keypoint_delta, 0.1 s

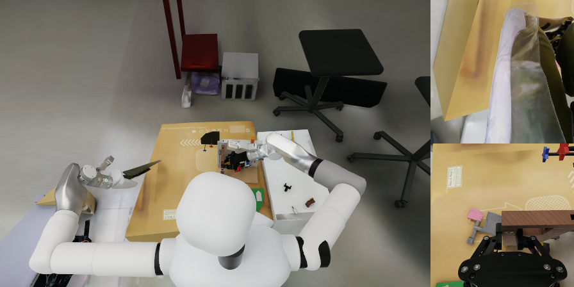R 30 1077 622, -80 60 4, 6 0 100, 18. L -406 1137 527, 47 86 21, 83 -51 23, 70. Camera 1250, -1 83 56, 100 1 0

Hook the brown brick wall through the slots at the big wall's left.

R501498507500500520498500484 L500500500500500500500500500
